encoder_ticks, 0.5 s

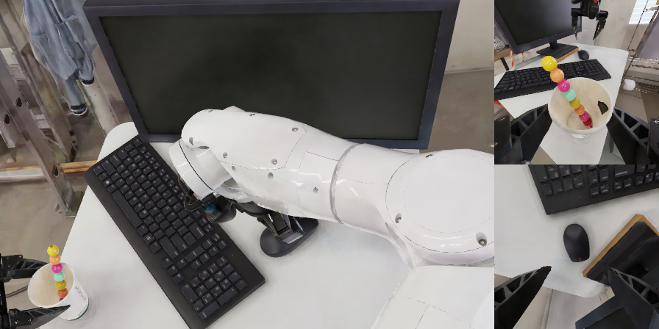R joints 6 -63 -22 -91 -5 34 73, 478 -108 99, 24 -20 -95, 85 52 10, 84. L joints 123 -44 -110 -110 -20 10 -61, 318 240 90, 42 -72 -55, -87 -49 -2, 66. Camera 20 -226 869, 57 20 -80, 14 -98 -15
2111,1333,1795,1014,1992,2439,2878,84,3451,1544,792,791,1816,2163,1353,66

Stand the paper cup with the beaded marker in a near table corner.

2141,1267,1722,1012,1987,2440,2863,84,3449,1547,792,844,1816,2116,1334,64
